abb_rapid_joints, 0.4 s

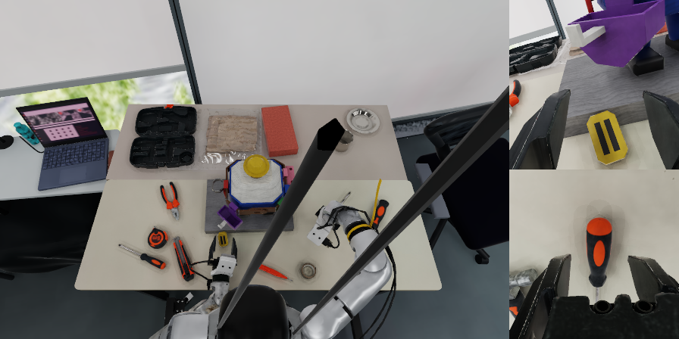R joints -92 -70 107 20 -8 -29 55, 319 -245 58, 16 -15 -98, 66 75 0, 46. L joints 6 36 -48 -30 -2 7 51, 254 92 79, 100 -4 -2, -4 -96 -27, 50. Camera -2 0 981, 49 -1 -87, -1 -100 0
T_ROB_R: MoveAbsJ [-92.1,-70.1,106.8,19.9,-7.8,-28.9,55.1], vmax, fine, tool0;
T_ROB_R: g_MoveTo 46.0;
T_ROB_L: MoveAbsJ [5.9,35.9,-47.8,-30.2,-1.7,7.2,51.5], vmax, fine, tool0;
T_ROB_L: g_MoveTo 50.1;

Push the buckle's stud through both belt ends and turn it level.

T_ROB_R: g_MoveTo 45.8;
T_ROB_L: MoveAbsJ [6.7,28.0,-44.7,-35.0,-12.2,16.9,54.8], vmax, fine, tool0;
T_ROB_L: g_MoveTo 50.9;
